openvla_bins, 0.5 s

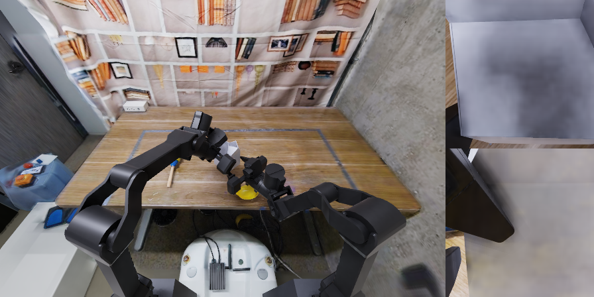R 46 62 662, -65 -46 60, 75 -47 46, 86. L -2 33 658, 49 23 84, 67 51 -53, 70. Camera 641, -1 -70 -72

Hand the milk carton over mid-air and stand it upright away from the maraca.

123 125 132 128 128 128 255 128 128 128 128 128 128 162
